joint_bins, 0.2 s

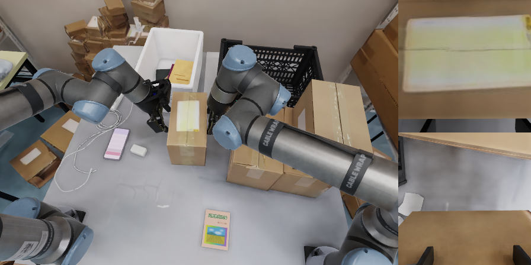R joints -32 -102 -96 -61 98 -218, 401 -17 230, -3 23 -97, -99 -12 0, 87. L joints -106 -86 -117 -57 67 65, 389 124 231, 5 -43 -90, -99 -12 0, 88. Camera -42 -47 902, 51 7 -86, 14 -99 0

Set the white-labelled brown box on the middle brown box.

127 131 129 122 127 128 254 126 127 133 124 128 125 255
